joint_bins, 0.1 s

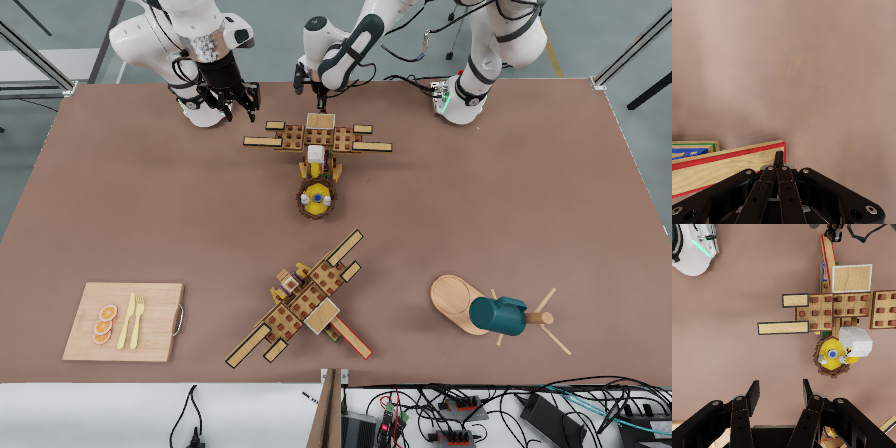R joints 31 -23 11 -129 2 110 -136, 332 -225 380, 6 0 -100, 7 100 1, 57. L joints -62 32 -28 -121 27 147 -16, -10 -41 33, -1 0 -100, -100 6 1, 0. Camera 827 28 939, -34 -2 -94, 0 100 -2

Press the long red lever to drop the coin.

128 128 128 128 128 128 128 162 130 123 125 127 125 125 130 0
